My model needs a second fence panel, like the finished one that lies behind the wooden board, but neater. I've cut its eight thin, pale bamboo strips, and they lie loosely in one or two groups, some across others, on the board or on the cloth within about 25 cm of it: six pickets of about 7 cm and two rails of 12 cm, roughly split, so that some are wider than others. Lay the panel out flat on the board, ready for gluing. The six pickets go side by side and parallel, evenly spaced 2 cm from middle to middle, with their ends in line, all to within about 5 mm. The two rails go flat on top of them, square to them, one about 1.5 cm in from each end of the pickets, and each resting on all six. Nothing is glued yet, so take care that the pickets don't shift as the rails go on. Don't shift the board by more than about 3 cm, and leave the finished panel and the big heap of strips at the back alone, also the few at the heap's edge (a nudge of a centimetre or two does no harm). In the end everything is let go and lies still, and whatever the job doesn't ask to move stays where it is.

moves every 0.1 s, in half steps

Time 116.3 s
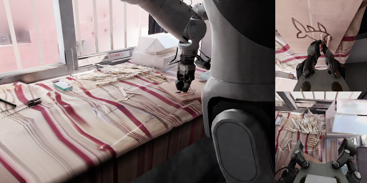C524 R544546530437555555567502574121e632543442 L554595464500600500545500411004e500492423

L500508500e499522490
L502506499
hold
hold
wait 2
L498500501500500500514
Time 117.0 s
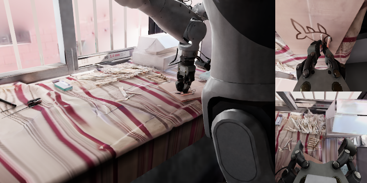C524 R544546530437555555567502574121e632543442 L554596464500600500546500411004e500494422

L498500501500500500507
hold
hold
hold
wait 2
L500488500
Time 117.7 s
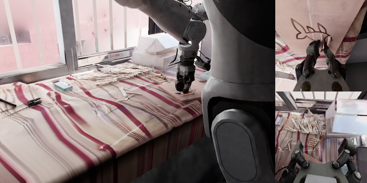C524 R544546530437555555567502574121e632543442 L554596464500600500546500411011e499494422

L500476500
L474464497500490500507
L447460497500482500507
L428476497500482500505e442492468
L427490495500484500500e447500464
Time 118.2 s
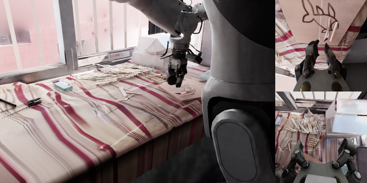C524 R544546530437555555567502574121e632543442 L543589463500600500555500416017e490491418

L431500492500484500500
L431500494500484500500
L427498495500484500500
L425498496500484500500
L427498495500484500500
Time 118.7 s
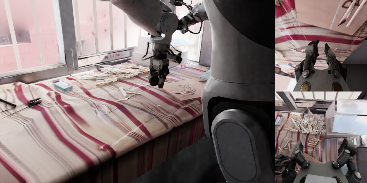C524 R544546530437555555567502574121e632543442 L525589462500600500566500425017e479489410

L429498493500484500500e465500461
L429498493500484500500e467502460
L433500493499484498500
L443500497500484500500
L453500498500486500500
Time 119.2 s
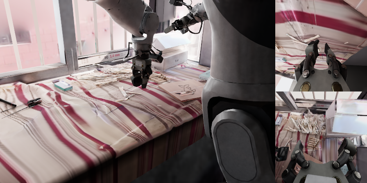C524 R544546530437555555567502574121e632543442 L508589460500600500576500435017e472489402

L472500498502492499500
L477500499502490499500
L477502499500490500500
L479502498500490500500
L483502499500490500500
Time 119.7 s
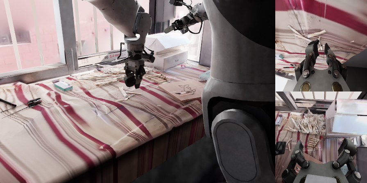C524 R544546530437555555567502574121e632543442 L502590460500600500581500441017e470489399

L489502497499492498500
L491506499499492498500
L491508499500488500500
L491510499500486500500
L493508498499490498500
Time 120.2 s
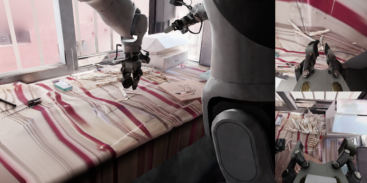C524 R544546530437555555567502574121e632543442 L499591460500600500586500449017e470490398

L498504499
Le500510494
Le501510496
hold
hold
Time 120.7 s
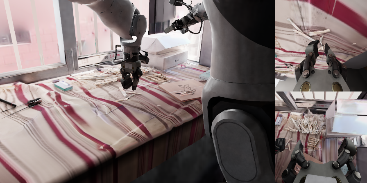C524 R544546530437555555567502574121e632543442 L499591460501600500587500450017e470491397

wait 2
L500514500
L498528501
L502532499
L504530499
L504522499
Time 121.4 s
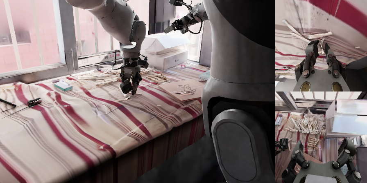C524 R544546530437555555567502574121e632543442 L498597460501600500587500450017e472494398

L502516499
L502512499
L502510499
L504506499
L502506499
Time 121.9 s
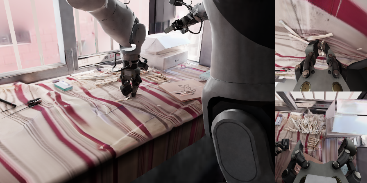C524 R544546530437555555567502574121e632543442 L498599460501600500587499450017e472495398

L502506499500498500482
L502506499500498500482
L507504496500500500492
L508504498
L505504496
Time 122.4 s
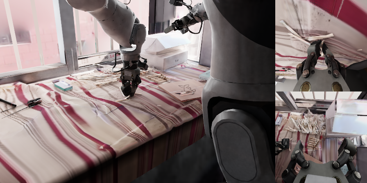C524 R544546530437555555567502574121e632543442 L498599460500600501587500451004e472495398

L503504497
L505494496
L505486496
L500468500
L495454504
L495468506
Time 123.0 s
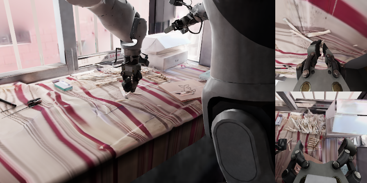C524 R544546530437555555567502574121e632543442 L499594460500600500587500450004e471492397

L497488505e498504494
Le501508496
hold
hold
hold
L523484506500510500496
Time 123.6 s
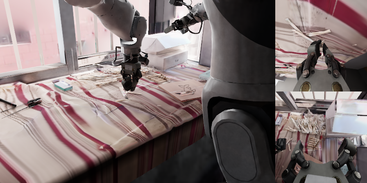C524 R544546530437555555567502574121e632543442 L499593460500600500587500451004e470493396

L547470511500520500496
L568476517500524500496
L572492518500520500496
L567500513500516500496
L566502511500516500496
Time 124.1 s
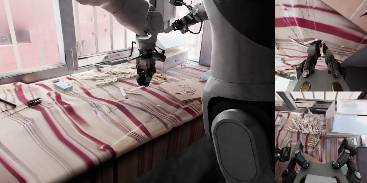C524 R544546530437555555567502574121e632543442 L515589463501600500577500436004e476492404

L571502512500518500496
L568500510500518500496
L566500511500518500496
L569502512500518500496
L568502510500516500496
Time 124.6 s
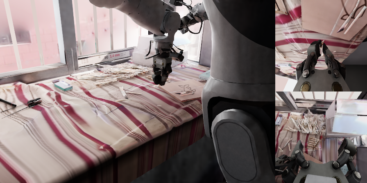C524 R544546530437555555567502574121e632543442 L532589466501600500567500426004e484494412

L568502510500516500496
L569502512501518502496
L566500511500516500496
L564502510500518500496
L557504510500518500496
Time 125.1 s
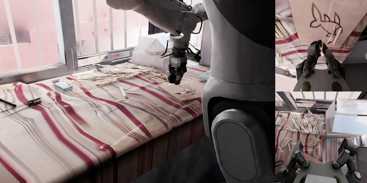C524 R544546530437555555567502574121e632543442 L547589469501600500555500416004e494496418

L550502506500516500496
L533510506501514502496
L525518505501514502496
L521520502500512500496
L517516501500510500496
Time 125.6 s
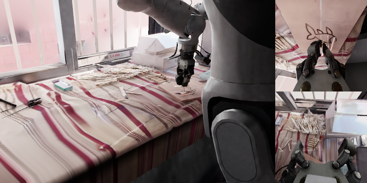C524 R544546530437555555567502574121e632543442 L555592470501600500545500410004e502497422

L513510500500506500496
L506510500
L504512501
L502514499
L504510499
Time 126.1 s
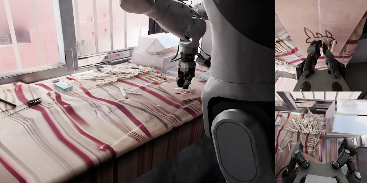C524 R544546530437555555567502574121e632543442 L556595471501600500543500410004e504499422

L502510499
L504510499e506516494
L502506499e505516494
L504502499
hold
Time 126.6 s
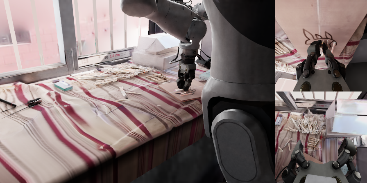C524 R544546530437555555567502574121e632543442 L556596470501600500543500410004e504501421

hold
hold
L500500500500500500514
L500500500500500500506
hold
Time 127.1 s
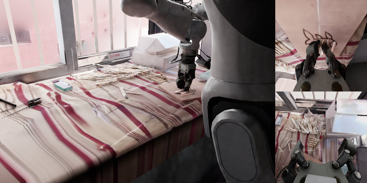C524 R544546530437555555567502574121e632543442 L556596471501600500543500410011e504501421

hold
hold
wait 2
L500488500
L500476500
L501480502500478500500
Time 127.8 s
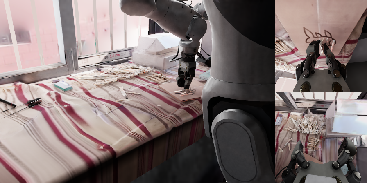C524 R544546530437555555567502574121e632543442 L556594471500600500546500411010e503500421

L501492502500458500500
L503500497499438498500
L503500497499424498500
L479484494498440499508
L453468491499460498508
